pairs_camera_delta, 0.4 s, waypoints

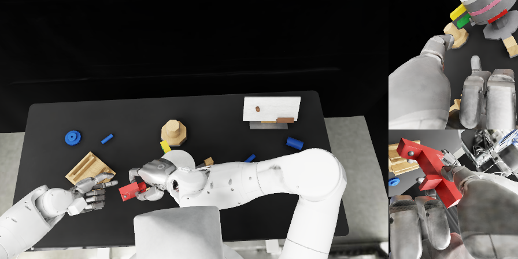R -177 181 1033, -56 52 65, 31 86 -41, 17, tips -51 -80 195, -49 -106 195, -30 -76 98, -10 -80 91, 9 -86 81. L -269 168 1130, 92 -36 17, 6 54 84, 41, tips -48 71 195, -48 121 195, -25 80 97, -5 82 92, 13 87 82. Camera 1240, -2 -41 -91

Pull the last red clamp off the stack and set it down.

R: position x=-26 y=+54 z=+58 rotation rx=-2.8 ry=+4.6 rz=+1.2 grip=-17 thumb thumb_x=+0 thumb_y=+1 thumb_z=+0 index index_x=+0 index_y=+1 index_z=+0 | L: position x=+0 y=+0 z=+0 grip=+2 index index_x=+0 index_y=+0 index_z=+0
